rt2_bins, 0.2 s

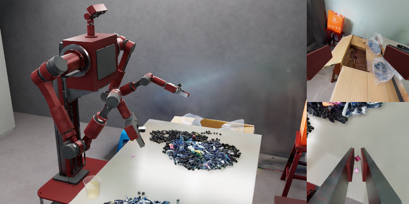R 418 -287 76, 39 15 -91, 35 -94 -1, 11. L 465 421 116, 94 0 -34, 10 -95 28, 92. Camera 983 -1680 849, -32 88 -34, 94 34 0

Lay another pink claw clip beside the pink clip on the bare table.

0 126 121 101 128 128 127 250 128 128 128 128 128 128 1
